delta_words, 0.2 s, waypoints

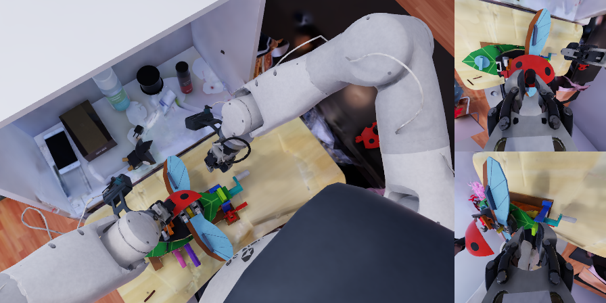R -36 962 257, -35 91 -24, 75 42 51, 23. L -144 883 135, 13 90 40, 71 -37 60, 18. Camera 1150, 0 95 30, 100 0 0

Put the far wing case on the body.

R right 0 tipaway 0 open 1 L left 1 down 8 away 1 tipaway 0 close 18
